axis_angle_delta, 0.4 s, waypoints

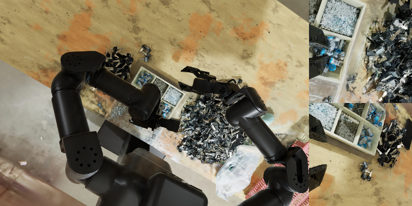R 346 60 83, -21 61 -77, 94 34 2, 46. L 160 44 36, 10 -30 -95, -95 -31 0, 14. Camera 350 209 1069, -17 -11 -98, 52 -85 0

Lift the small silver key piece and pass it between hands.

right position: 1.2 12.4 -3.8; rotation: 0.93 0.37 0.04 4.9; gripper: 4.6
left position: 0.0 0.0 4.0; gripper: 0.0
